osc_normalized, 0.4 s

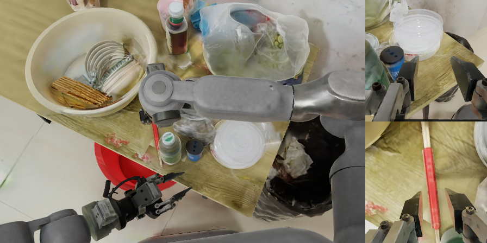R 441 66 51, 16 11 -98, 9 -99 -10, 30. L 246 4 138, 35 -84 -41, -92 -39 0, 39. Camera 108 23 962, 34 -4 -94, -11 -99 0

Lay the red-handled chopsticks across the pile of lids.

[-0.004, 0.013, -0.016, -0.001, 0.000, 0.000, 0.30, 0.000, 0.000, 0.000, 0.000, 0.000, 0.000, 0.09]
